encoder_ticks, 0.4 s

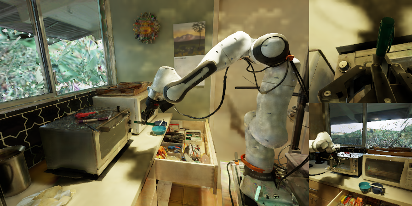R joints 6 -12 -7 -137 -7 153 10, 581 -8 205, 45 -4 -89, 10 99 1, 12. Camera 203 765 517, 36 -90 -23, -93 -36 -4
2120,1912,1971,495,1972,3785,2158,12

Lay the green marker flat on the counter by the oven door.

2151,2003,1930,491,2070,3880,1990,0
